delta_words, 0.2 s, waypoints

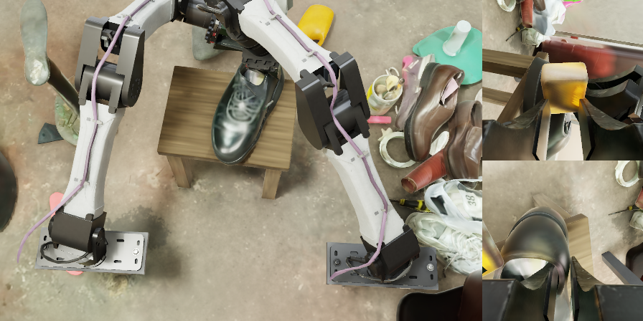R 70 962 501, 42 89 18, 88 -34 -33, 14. L 15 953 568, 95 25 -16, 25 -97 -1, 30. Camera 1292, 0 95 30, 100 0 0

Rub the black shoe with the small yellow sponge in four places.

R left 7 up 20 away 8 ccw 16 close 14 L left 46 up 8 near 7 tipnear 4 ccw 5 close 12
